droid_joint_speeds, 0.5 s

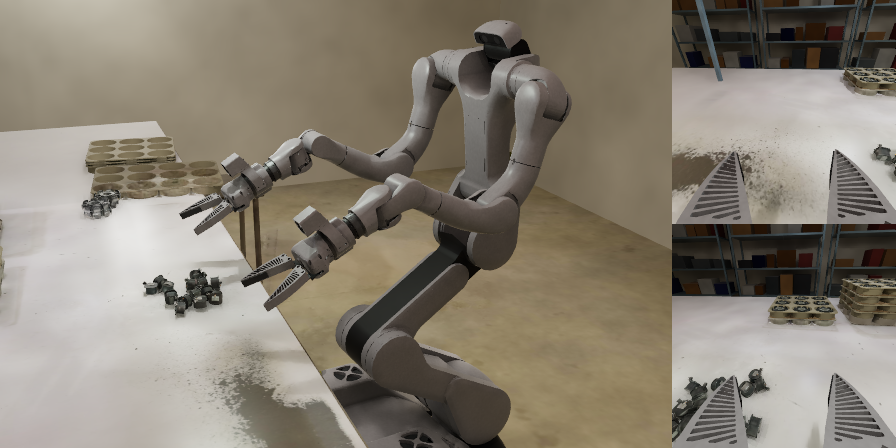R joints -68 1 -1 -102 -1 -54 -1, 516 -222 143, 90 -1 -43, -1 -100 0, 119. L joints 68 1 -1 -101 0 53 -1, 512 240 132, 90 0 -44, 0 -100 0, 119. Base. Camera 1018 1598 814, -43 -84 -34, -89 45 0

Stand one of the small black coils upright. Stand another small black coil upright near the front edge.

[0.00, 0.00, 0.00, 0.00, 0.00, 0.00, 0.00, 0.01, 0.00, 0.00, 0.00, 0.00, 0.00, 0.00, 0.00, 0.01, 0.049, -0.013, 0.023]
